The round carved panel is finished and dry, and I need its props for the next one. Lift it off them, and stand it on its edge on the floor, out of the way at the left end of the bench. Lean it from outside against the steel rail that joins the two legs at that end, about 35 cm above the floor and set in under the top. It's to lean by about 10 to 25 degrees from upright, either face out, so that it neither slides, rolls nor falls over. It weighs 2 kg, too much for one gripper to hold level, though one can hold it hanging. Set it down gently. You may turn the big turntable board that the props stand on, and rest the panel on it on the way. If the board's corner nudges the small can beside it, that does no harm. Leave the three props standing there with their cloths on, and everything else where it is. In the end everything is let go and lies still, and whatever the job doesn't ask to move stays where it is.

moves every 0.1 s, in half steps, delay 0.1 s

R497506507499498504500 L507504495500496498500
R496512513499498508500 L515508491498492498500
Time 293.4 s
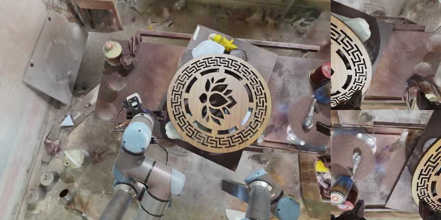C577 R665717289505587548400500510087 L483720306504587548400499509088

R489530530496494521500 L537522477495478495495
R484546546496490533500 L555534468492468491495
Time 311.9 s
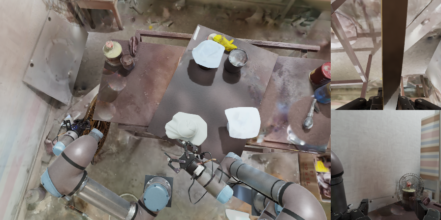C577 R505745270426507567567500574076 L369855323519568571403501524019

L499492504
L498494502
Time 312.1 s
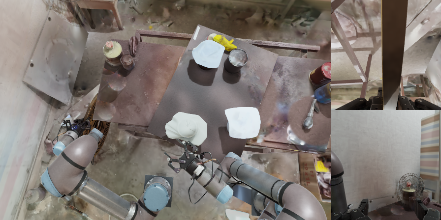C577 R505745270426507567567500574076 L369854323519567572403501524019

L498496502
hold
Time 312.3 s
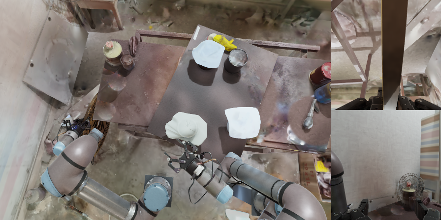C577 R505745270426507567567500574076 L369854324518567572403501524019

hold
hold
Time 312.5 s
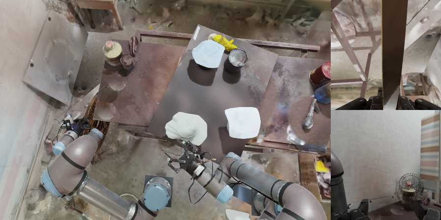C577 R505745270426507567567500574076 L369854324518567572403500524019

hold
L502512500
L504522501
L512554510500502500490
L519582517502504500490
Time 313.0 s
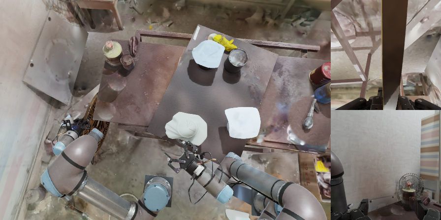C577 R505745270426507567567500574076 L369855324518567572403500524019

L535610536506508499490
L550630550509512496490
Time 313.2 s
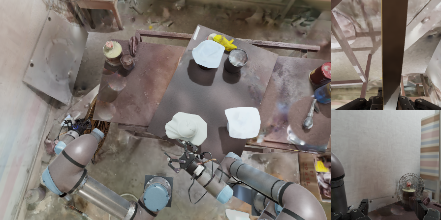C577 R505745270426507567567500574076 L370859325519567572403500525019

L569634569515518493490
L583632581521524492490
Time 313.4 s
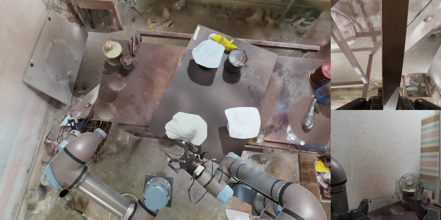C577 R505745270426507567567500574076 L373868329522565573404500528019

L593620589525528490490
L598608592527532489490
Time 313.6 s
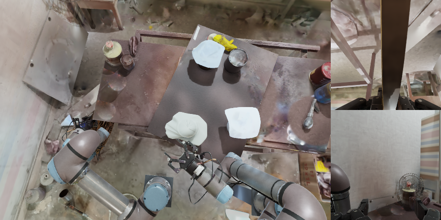C577 R505745270426507567567500574076 L377874333525562574405501531019

L593594587527532489490
L585584580527530489490
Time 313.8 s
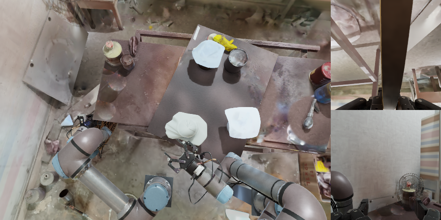C577 R505745270426507567567500574076 L384883340533556576408501539019

L568576563521524492490
L553570547515518493490
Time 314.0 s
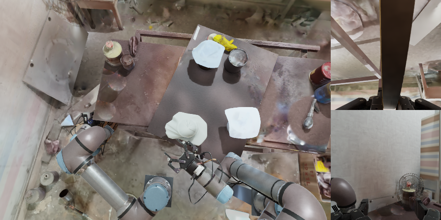C577 R505745270426507567567500574076 L387886343537552577410501543019

L536558530509512496490
L523546516506506497490
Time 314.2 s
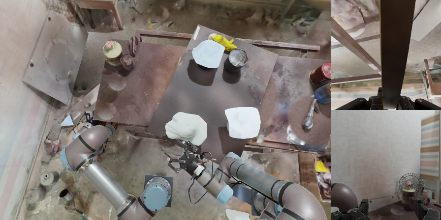C577 R505745270426507567567500574076 L391891347542548577412500548019

L514530508
L509518503
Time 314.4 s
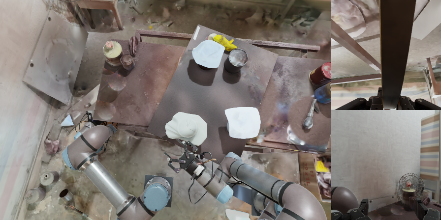C577 R505745270426507567567500574076 L393894348543547577413500549019

L504512501
L504512497
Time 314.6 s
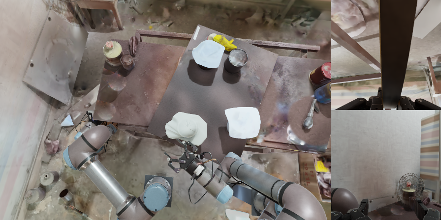C577 R505745270426507567567500574076 L393894349543547577413500549019

L504512497
L503512495
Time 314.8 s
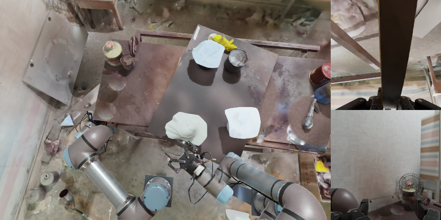C577 R505745270426507567567500574076 L393894349543546577413500549019

L503512495
L503512495
L503512495
L503512495
L503512495
L503512493
L503512493
L503510493496500499516
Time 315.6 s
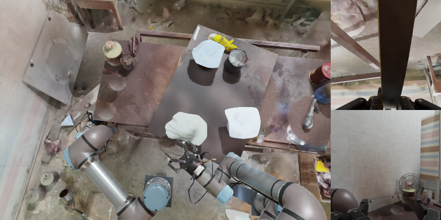C577 R505745270426507567567500574076 L393894349543546577413499549019

L503510493496500499516
L499512482498500500516
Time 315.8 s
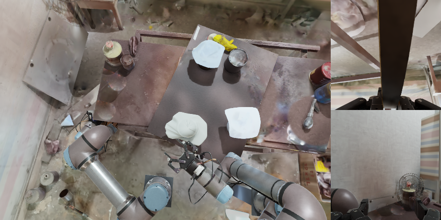C577 R505745270426507567567500574076 L393894349543546577413499549019

L493514471498500500516
L479516439500500502510
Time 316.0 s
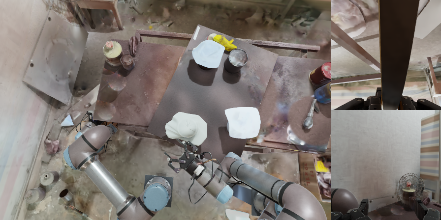C577 R505745270426507567567500574076 L393895348543547577413500549035

L465522409
L451542375501500504500
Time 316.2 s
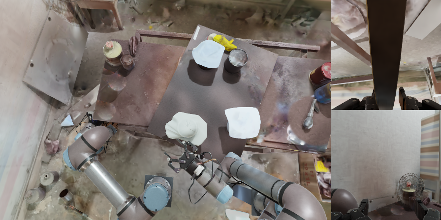C577 R505745270426507567567500574076 L392896346543547577413499549035

L441558350
L435578339501500506500
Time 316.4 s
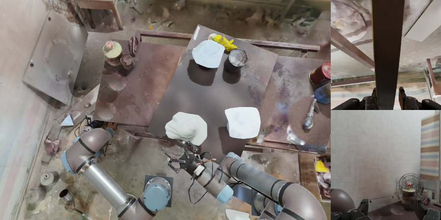C577 R505745270426507567567500574076 L389898339543547577413499549035

L433596331499502508500
L432614337497502509500
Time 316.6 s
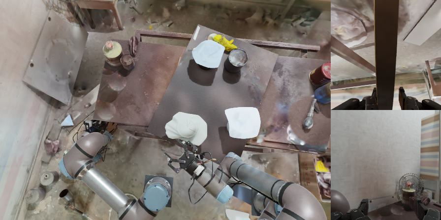C577 R505745270426507567567500574076 L384903327542548577413497549035

L430626346495504509500
L429642362494506509500
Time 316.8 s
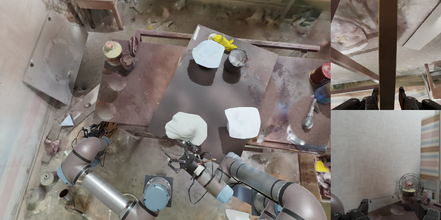C577 R505745270426507567567500574076 L380910317542549577413495550035

L427656375492506510500
L428670393491508508500
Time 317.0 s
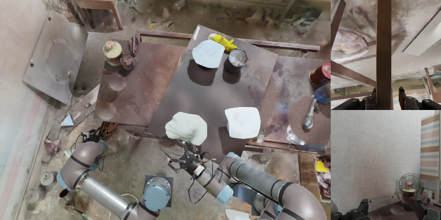C577 R505745270426507567567500574076 L376917311542550576414495551035

L429680409491508508500
L439680430491508506500
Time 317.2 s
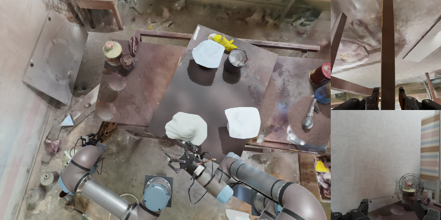C577 R505745270426507567567500574076 L372927305542552574415494552035

L446676447491508506500
L457656465492506503500
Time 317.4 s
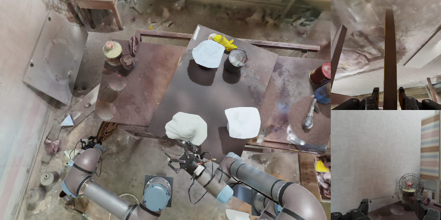C577 R505745270426507567567500574076 L368937300542554573416493554035

L468636479494506503500
L479602487
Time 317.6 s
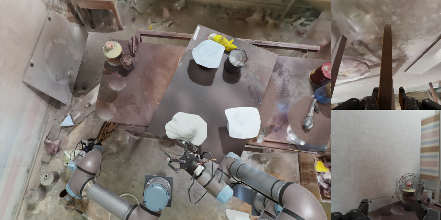C577 R505745270426507567567500574076 L364950298543556571417494555035

L486574492
L493546495
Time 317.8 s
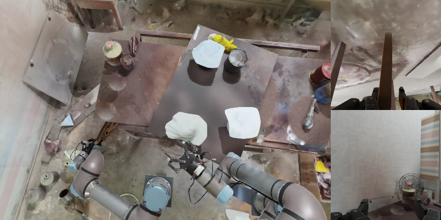C577 R505745270426507567567500574076 L363954297543557570417493556035

L497526496
L499514496498500498490
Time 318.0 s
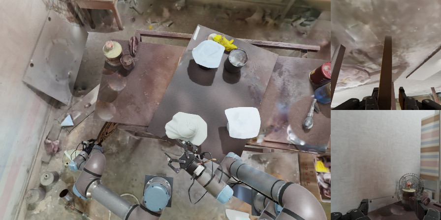C577 R505745270426507567567500574076 L363958297543557570418493556035

L500506498498500498490
L500502498498500498486
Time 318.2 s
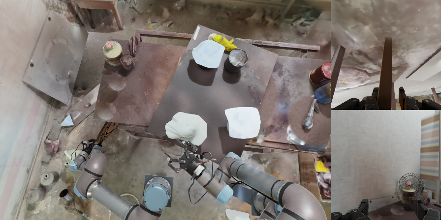C577 R505745270426507567567500574076 L362958297543557570418494556035

L500500498498500500486
L500498498500500500474
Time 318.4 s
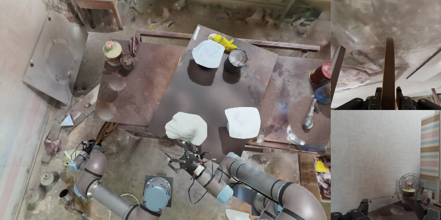C577 R505745270426507567567500574076 L362959297543557570418494556026

L500498498500500500475
L500496500500500500478
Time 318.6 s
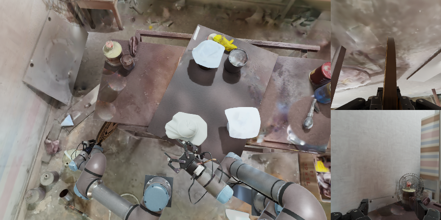C577 R505745270426507567567500574076 L363959297544557569418494556021

L498494500500500500479
L498494500500500500481
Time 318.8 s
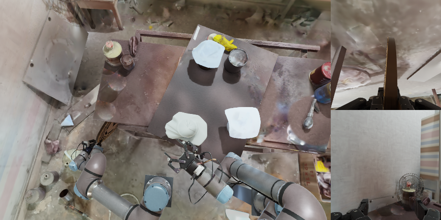C577 R505745270426507567567500574076 L363959297544557569418495556019

L496494501500500500481
L496496501500500500481
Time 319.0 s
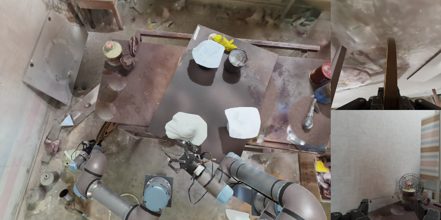C577 R505745270426507567567500574076 L363958297544557569418495556019

hold
hold
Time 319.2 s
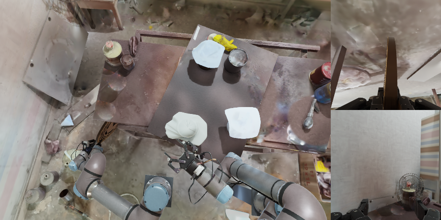C577 R505745270426507567567500574076 L363958297544557569418495556019

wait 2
L496500503
L495498505
L495494507497498496490
